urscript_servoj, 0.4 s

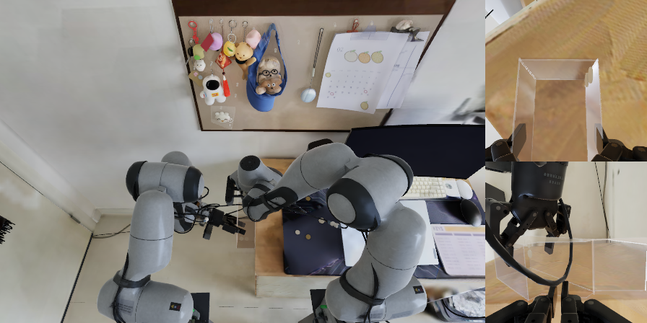R joints 4 22 32 -133 -23 150 -32, 411 16 31, 1 2 -100, 100 -8 1, 10. L joints -11 52 5 -123 -79 101 -54, 351 40 -73, -30 -91 -29, 69 1 -72, 81. Camera -116 24 1159, 56 1 -83, -2 -100 -3
servoj([0.0626, 0.3840, 0.5554, -2.3239, -0.3966, 2.6240, -0.5535]) # right
rq_move(227) # right
servoj([-0.1941, 0.9008, 0.0944, -2.1406, -1.3727, 1.7645, -0.9476]) # left
rq_move(23) # left

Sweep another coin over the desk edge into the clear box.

servoj([-0.0056, 0.3319, 0.5446, -2.3161, -0.4022, 2.5051, -0.6245]) # right
rq_move(136) # left
